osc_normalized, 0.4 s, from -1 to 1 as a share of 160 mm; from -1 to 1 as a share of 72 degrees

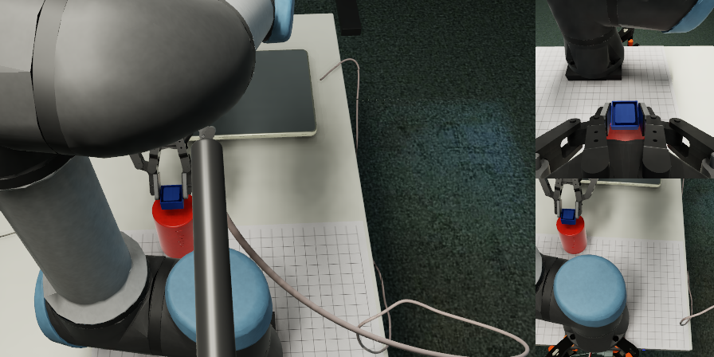R 215 72 144, -71 1 -71, 1 100 0, 31. Camera -338 -38 918, 58 -3 -81, -5 -100 0

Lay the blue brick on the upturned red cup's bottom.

[0.002, 0.008, -0.086, 0.000, 0.000, 0.000, 0.99]
